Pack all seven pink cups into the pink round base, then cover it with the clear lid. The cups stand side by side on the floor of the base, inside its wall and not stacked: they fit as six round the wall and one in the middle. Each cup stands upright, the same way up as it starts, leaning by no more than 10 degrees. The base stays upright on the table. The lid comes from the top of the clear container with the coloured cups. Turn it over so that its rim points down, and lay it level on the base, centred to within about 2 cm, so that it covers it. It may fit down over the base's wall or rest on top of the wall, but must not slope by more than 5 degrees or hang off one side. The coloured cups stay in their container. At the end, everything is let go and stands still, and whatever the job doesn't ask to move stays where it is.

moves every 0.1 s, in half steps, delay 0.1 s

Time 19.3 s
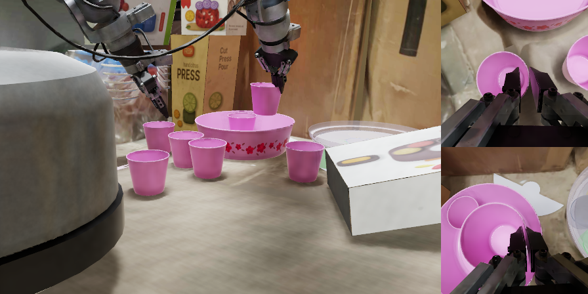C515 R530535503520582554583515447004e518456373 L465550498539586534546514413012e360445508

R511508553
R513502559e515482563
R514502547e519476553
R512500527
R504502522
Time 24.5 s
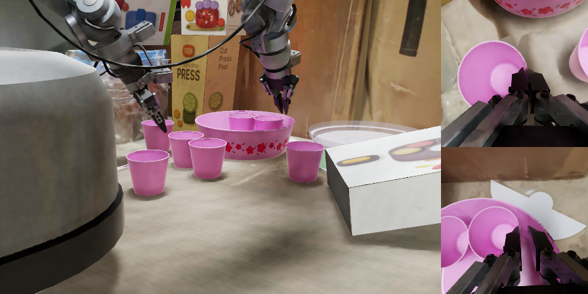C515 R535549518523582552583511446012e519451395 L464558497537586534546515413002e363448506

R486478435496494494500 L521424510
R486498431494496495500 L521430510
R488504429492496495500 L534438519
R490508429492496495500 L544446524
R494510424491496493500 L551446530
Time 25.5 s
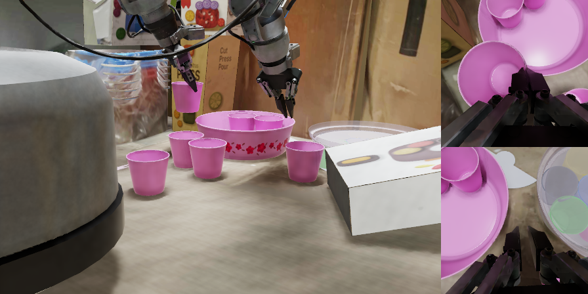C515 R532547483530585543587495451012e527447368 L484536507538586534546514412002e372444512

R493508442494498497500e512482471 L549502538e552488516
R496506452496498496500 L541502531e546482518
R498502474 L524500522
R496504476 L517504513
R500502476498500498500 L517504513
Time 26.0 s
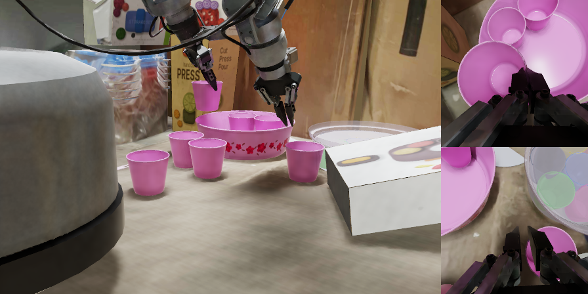C515 R531548471532586541587490453012e528444361 L494536513538586535546515413002e382442515

R500504474496498498500 L521502512e527484512
R496504480 L517500513e527478516
R498504482498500498500 L515500513
R498504482 L513502511
R498502482498500498500 L513502509
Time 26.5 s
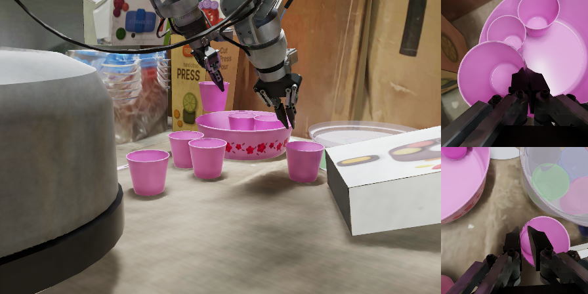C515 R531549467533586539588488453012e529443359 L498537515538586534546515413002e387440517

R502502482 L513502509
R501502486e508490499 L509500507e517482511
R499502492e508490503 L502500504e513482511
L500498504
R504498500
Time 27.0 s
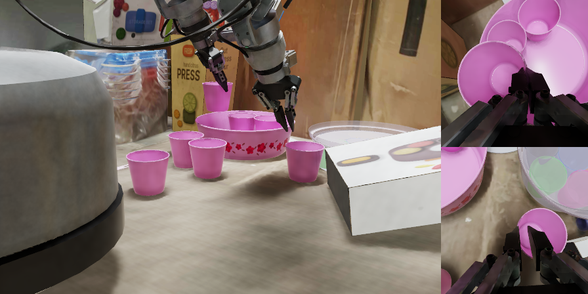C515 R530550464533586538588487453012e529442358 L500537517538586535546515413002e390438518

hold
hold
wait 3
R500524502500498500516 L500524502
R498550502500498500516 L502548500
R500556498498500498512 L496568498
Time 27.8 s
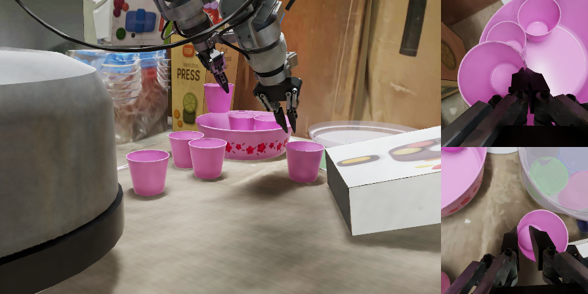C515 R531552465533586539588487454020e529442359 L501540517539585535547514413002e391439517

R497548492 L494564501
R500534496 L494554502
R500520496 L496544502
R498510498 L498536500
R496504500 L496530502
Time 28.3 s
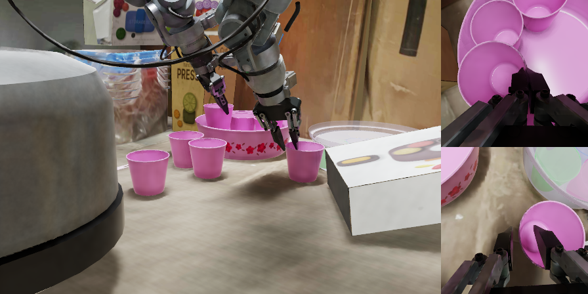C515 R531560464534586538588486454027e527446362 L501552516538586535547514413002e394443513

R496504498 L498524500
R498504498 L498518500
R498504498 L498516498
L498516500
L498518498
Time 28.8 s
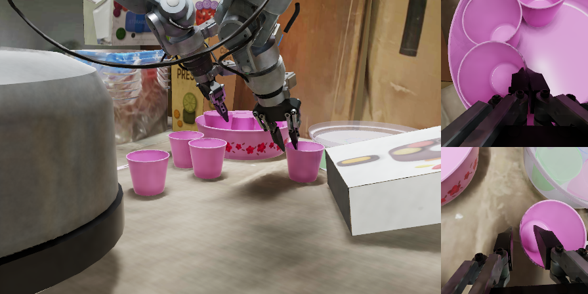C515 R531560464534586538588486454027e527446362 L501557517538586535547515413002e395445512

L498518500
L498512500
L498506500
hold
hold
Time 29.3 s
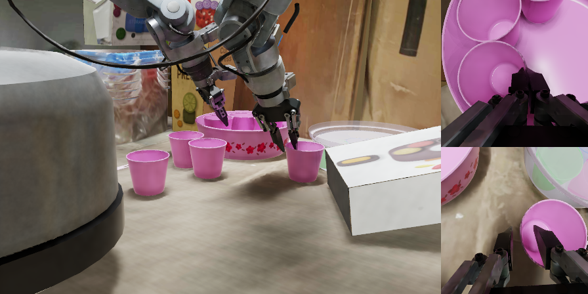C515 R531560464534586538588486454027e527446362 L501559517538586535547515413002e396446511

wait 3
R500500500500500500473 L500500500500500500514
R500500500500500500473 L500500500500500500511
R500500500500500500482 L500500500500500500508
R500500500500500500495
R500500500500500500495
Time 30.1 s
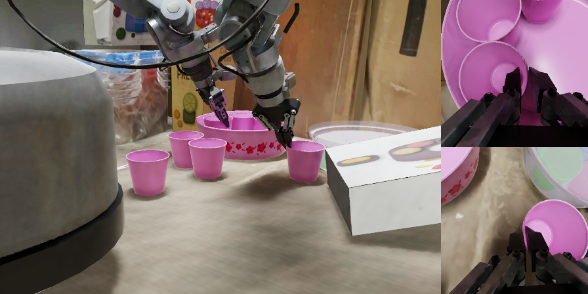C515 R531560464534586538588486454005e527446361 L501560517538586535547515413012e396445511

R500500500500500500495
hold
L498472498
L498444496
R500472500 L494424478500510498500
R500444502 L488420457498520498500
R501426514502498500495 L475450440498524498500
R500422524 L472476432500528498500
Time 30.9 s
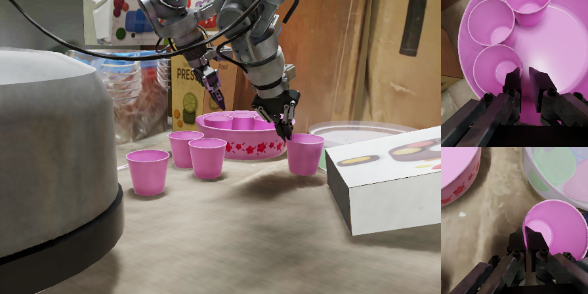C515 R530555463534586538588486454005e528444360 L498546511541586531539515409012e390440516

R498434520502498500495 L468496434500524500500
R497440534502494500495 L469502438500524502500
R494442545500490500495 L468506434498526500500
R496446547502492500495 L469508442498522500500
R491458557504490500495 L469508444500522502500
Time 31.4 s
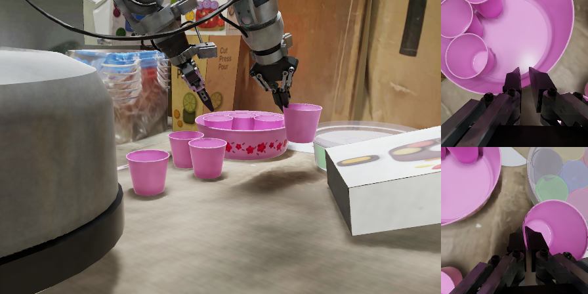C515 R528540470531587539590486459005e532440361 L491546495547586521518515403012e384437518

R485470565502488500495 L469508438500526500500
R488476567502488500495e515486557 L467508441498524500500
R489488565500488500495e517482561 L465508447498522502500
R492496569500484498495 L471506442500524500500
R490500569500486498495 L469508442500524500500
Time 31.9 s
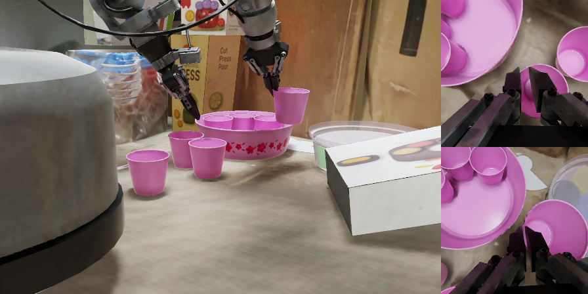C515 R524535484527586543594487468005e534438371 L485548482550586512499514401012e382436519

R493502565500488498495 L470508450500520502500
R491502561500488498495e507478564 L477504462500514502500
R494502551500490498495e511470559 L483502469500512500500
R502500542500490498495 L486502475500510500500
R504500524 L491500485498506500500
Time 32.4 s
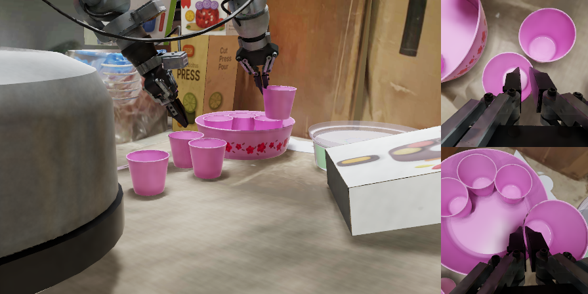C515 R520536501521586546597487480005e534435387 L478550470551586503482515403012e381435520

R504498520500496498495 L498498494
R498500522e507474534 Le511490507
R498498522502496500495e509470537 Le513490507
R504496520
R505500514500496498495
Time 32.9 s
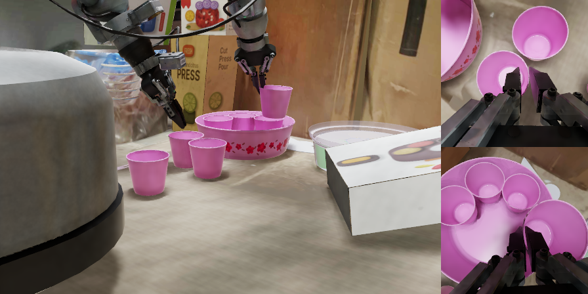C515 R519537506519586547598487484005e535431394 L478550469551586502480514403012e383434521

R497500516
R501498516e504478528
R501498514500498500495e505472530
R505494510
R508496503
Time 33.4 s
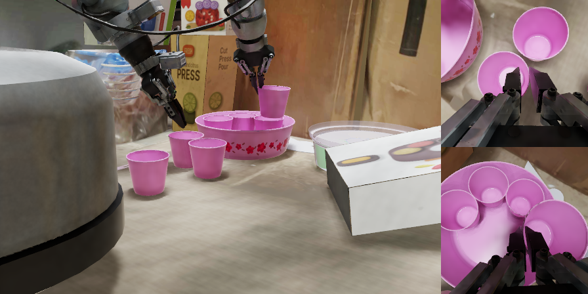C515 R518537509518586548598487487005e535428399 L478549469551586502480514403012e383434521

R502498502
hold
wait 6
R500524502 L500524498502500500516
R500548502 L500548498502500500516
R498568496 L494558501500500502512
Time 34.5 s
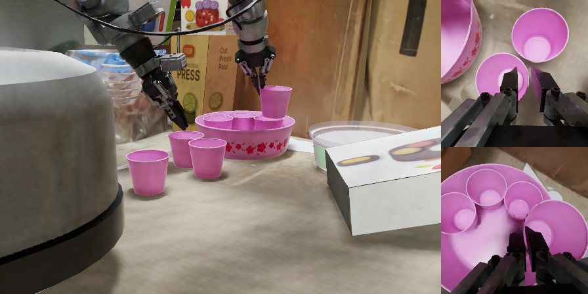C515 R518539510518586548598487486005e534429401 L479552468552585502480514403020e384435520

R499566492 L495548506
R499556494 L497536506
R500546496 L496520504
R500538496 L496510502
R500530496 L498504502
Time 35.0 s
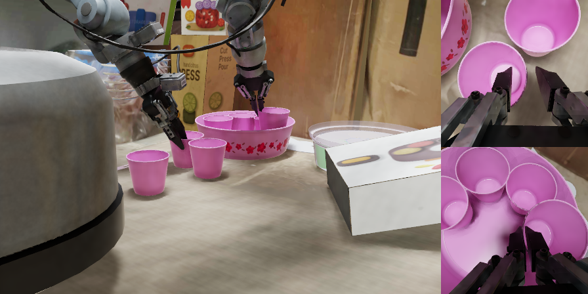C515 R518552510518586548598487486005e530435404 L478560468551586502480514403028e386439517

R500526496
R498520496
R498518496
R498518496
R498518496
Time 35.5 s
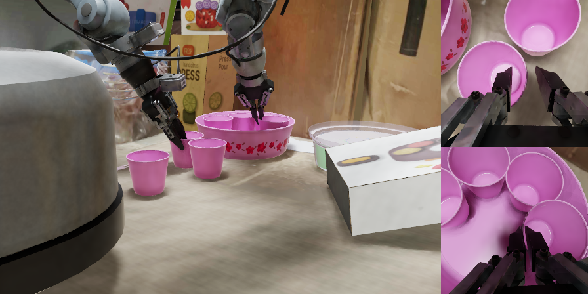C515 R518557510518586548598487486005e528437405 L478560468551586502480514403028e386439517

R498520496
R498514498
R498506496
R498502496
R498502498
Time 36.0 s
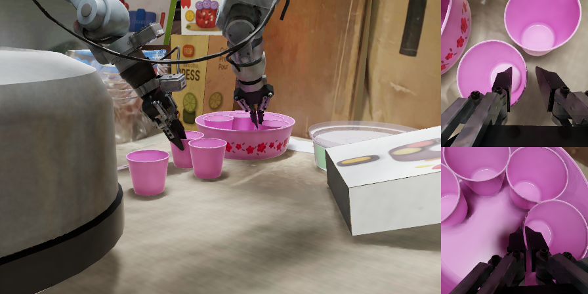C515 R518559510518586548598487486005e526438406 L478560468551586502480514403028e386439517

R500502498
R500502496
R500502496
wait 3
R500502500500500500514 L500500500500500500472
R500500500500500500507 L500500500500500500472
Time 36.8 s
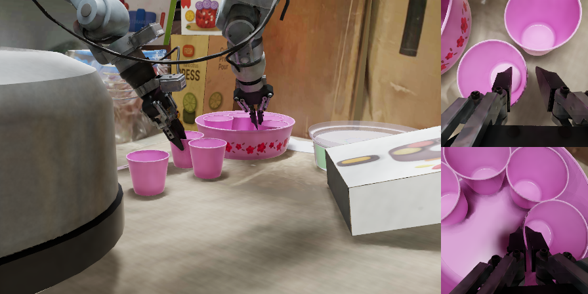C515 R518559510518586548598487487006e526438405 L478560468551586502480514403023e386439517

R500500500500500500505 L500500500500500500483
hold
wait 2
R500474500
R498446498
R493430489502502502500
